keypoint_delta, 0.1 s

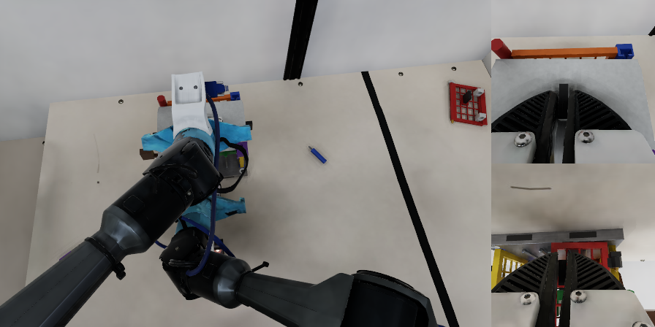R -88 641 250, -4 65 76, -100 0 -5, 7. L -81 527 319, -6 72 69, 100 -1 9, 8. Camera 686, 0 91 42, 100 0 0

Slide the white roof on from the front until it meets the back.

R502498492492501499506501500 L509499493496502497511502499
